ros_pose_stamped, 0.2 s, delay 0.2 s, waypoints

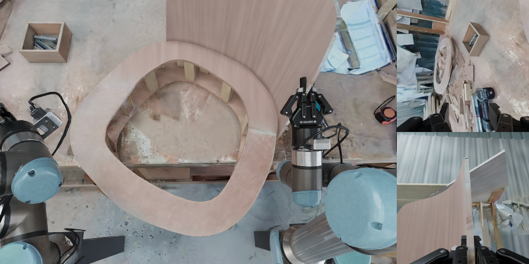R 423 -320 419, 91 1 41, 1 -100 1, 11. L 356 432 395, 63 61 -49, -35 -34 -87, 59. Camera 80 -16 999, 34 -3 -94, -3 -100 2
right_pose: {position: {x: 0.4234, y: -0.3198, z: 0.4189}, orientation: {x: 0.544, y: 0.007, z: 0.839, w: 0.000}}
right_gripper: {position: 0.0108}
left_pose: {position: {x: 0.3557, y: 0.4316, z: 0.3948}, orientation: {x: -0.793, y: 0.337, z: -0.198, w: 0.467}}
left_gripper: {position: 0.0590}

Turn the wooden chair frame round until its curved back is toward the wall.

right_pose: {position: {x: 0.4313, y: -0.3220, z: 0.4229}, orientation: {x: 0.537, y: 0.008, z: 0.843, w: -0.001}}
right_gripper: {position: 0.0000}
left_pose: {position: {x: 0.3557, y: 0.4327, z: 0.3945}, orientation: {x: -0.797, y: 0.332, z: -0.195, w: 0.466}}
left_gripper: {position: 0.0594}
